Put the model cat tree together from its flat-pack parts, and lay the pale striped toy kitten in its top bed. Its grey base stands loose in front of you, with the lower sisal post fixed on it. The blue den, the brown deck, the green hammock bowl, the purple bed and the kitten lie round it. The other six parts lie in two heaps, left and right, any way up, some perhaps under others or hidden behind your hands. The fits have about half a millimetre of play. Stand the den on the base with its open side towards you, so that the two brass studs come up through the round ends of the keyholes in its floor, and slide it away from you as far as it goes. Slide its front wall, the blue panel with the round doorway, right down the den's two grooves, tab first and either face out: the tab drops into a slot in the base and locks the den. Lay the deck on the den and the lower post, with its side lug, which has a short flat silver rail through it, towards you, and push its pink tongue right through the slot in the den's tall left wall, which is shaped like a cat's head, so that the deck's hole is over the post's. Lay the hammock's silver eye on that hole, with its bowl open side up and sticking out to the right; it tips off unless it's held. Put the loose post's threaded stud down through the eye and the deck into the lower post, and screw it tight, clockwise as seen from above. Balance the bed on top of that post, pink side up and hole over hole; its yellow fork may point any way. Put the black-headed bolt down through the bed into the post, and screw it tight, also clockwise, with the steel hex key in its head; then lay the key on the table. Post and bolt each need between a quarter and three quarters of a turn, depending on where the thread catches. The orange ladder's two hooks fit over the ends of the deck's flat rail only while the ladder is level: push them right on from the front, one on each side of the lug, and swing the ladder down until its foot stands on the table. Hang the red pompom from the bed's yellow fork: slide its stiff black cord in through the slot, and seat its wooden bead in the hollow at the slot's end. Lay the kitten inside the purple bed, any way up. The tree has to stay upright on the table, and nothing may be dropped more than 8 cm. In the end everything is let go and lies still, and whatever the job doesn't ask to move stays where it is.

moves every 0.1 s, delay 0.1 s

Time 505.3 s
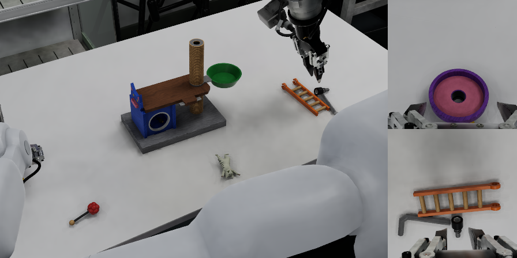C541 R567693506525596512459499591026e619573463 L407695449477570567594499533088e441618311

R508522512501510500500 L493513514
R509524510501505500500 L496508507
R508518503 L497503502e498494506
R505510502e488496498 Le498492504
R502503502500501500474e488492497 L499500499499500501460
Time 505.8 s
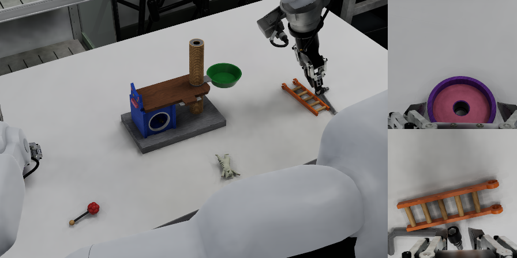C541 R569703508525596509468499595026e612574464 L406699453477570567594499533088e440619316

R502499504501500499474 L498500499499500500460
R501499503500500500484 L499501499500500500460
R501500502 L499501500500500500460
R501500501 L500501499500500500460
R501500501
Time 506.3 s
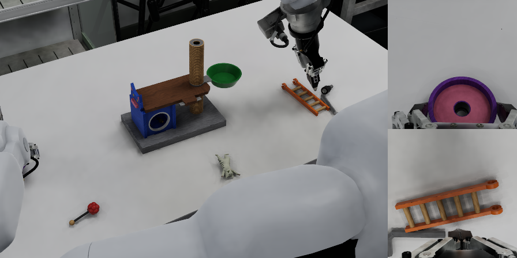C541 R570703509526596510467499594000e610571463 L405698453477571567594499533080e440618317

R501495501 L500495499
R501490501 L500490499
R501476501 L500476500
R501467500e494470487 L500465501
R500477501e493477489 L499474503
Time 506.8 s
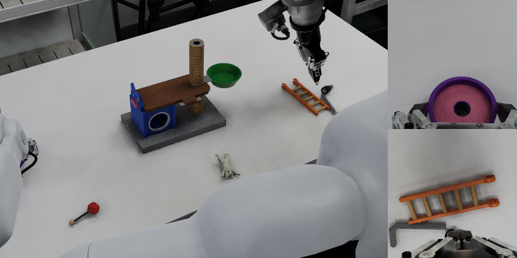C541 R570695509525596509468500595000e610568461 L405691452477571566594499533080e440617316

R501492503 L500489502
R503502499
R502501499
hold
hold
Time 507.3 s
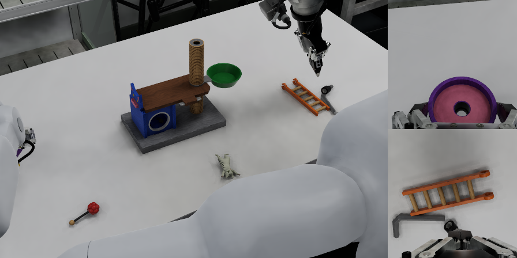C541 R570693509526596510467499594000e609563459 L405688453477571567594499533080e440616315

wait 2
R502499499501493499530
R503497497502486498530
R504495493502479496525
R506494491503475495508e494476486
R505495490502477496500e493476485
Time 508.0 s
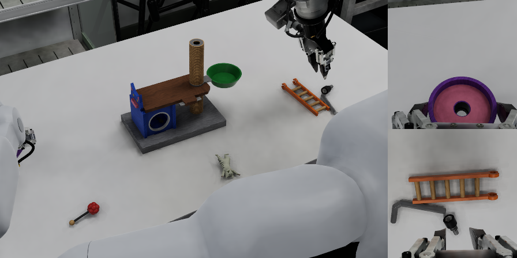C541 R572691508526594521442497582030e610558457 L405689453477571567594499533080e440616315

R505495491502480496500
R505497494501485497500
R502498494500490497500
R501499498501495499500
hold
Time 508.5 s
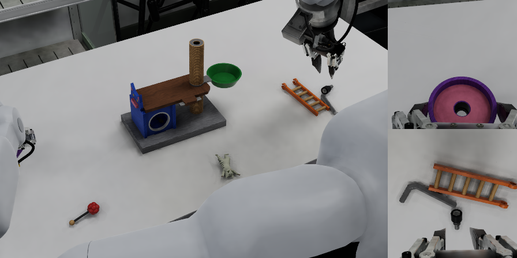C541 R573689506524593529425498566030e609551452 L405689453477571567594499533080e440616315

hold
hold
hold
R502514503
R505529506500499499500
R506526504
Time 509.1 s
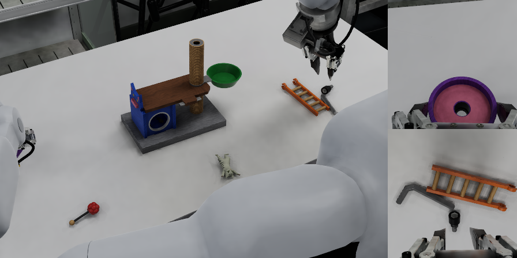C541 R574695507524592530424498565030e608553454 L405689453477571567594499533080e440616315

R505520505
R503520509
R504518506
R503510504
R500503502500499501470
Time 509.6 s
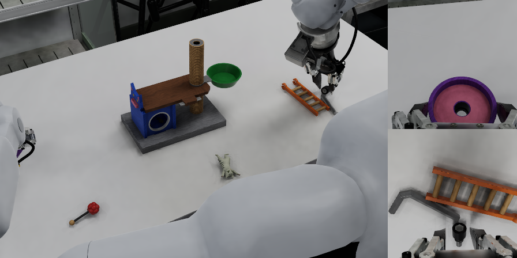C541 R576703509524592530424499565030e606560457 L405689453477571567594499533080e440616315

R500501501500499500470
R501501499499500500480e496499499
R500500499499500500484
R500500500500500500483
R499501500500500500483
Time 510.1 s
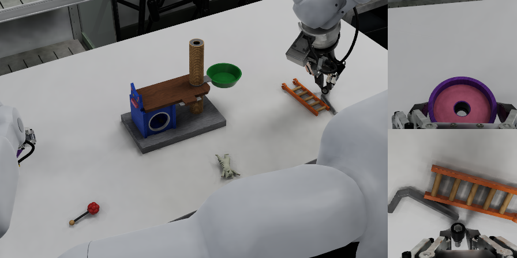C541 R577703509523593530423499564017e606559457 L405689453477571567594499533080e440616315

R499496499
R499490499
R499477499
R500468499
R499478500
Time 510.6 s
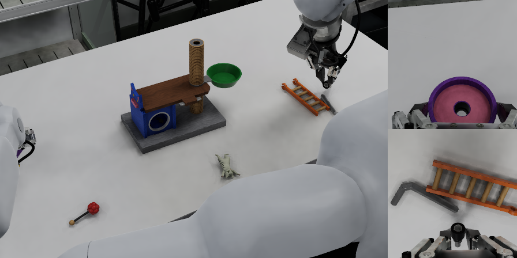C541 R576695509523593530423499564017e607556455 L405689453477571567594499533080e440616315

R500493500
R501501498
hold
hold
hold
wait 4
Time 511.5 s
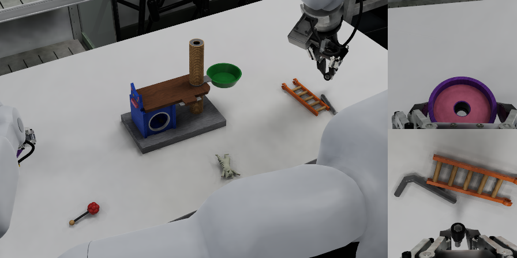C541 R576693509523593530423499564017e610553453 L405689453477571567594499533080e440615315

R494496498498502504490 L511494505500502500490
R489492497495503508490 L523488510500505500490
R482485498493505514490 L538479519501508500490
R477481497491507517490 L546475523501510500490
R476480497490507518490 L551473525501510500490
R476480497491507518490 L550472524501510500490e497488515
